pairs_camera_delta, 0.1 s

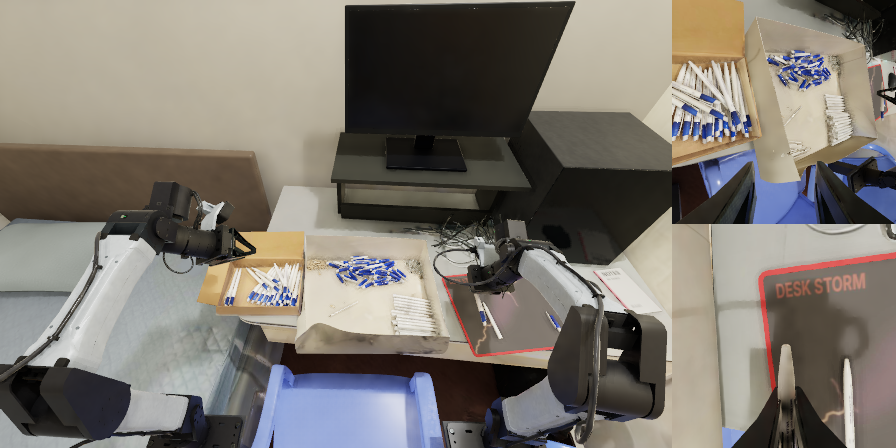R 374 172 785, -8 46 89, 100 5 6, 9. L -211 65 670, 63 23 74, 77 -29 -56, 39. Camera 791, -3 -70 -72

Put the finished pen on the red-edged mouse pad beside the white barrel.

R: position x=+20 y=+5 z=+24 rotation rx=+2.5 ry=+4.0 rz=-9.5 grip=-5 | L: position x=-39 y=+21 z=-12 rotation rx=-1.5 ry=-7.0 rz=+7.8 grip=+1
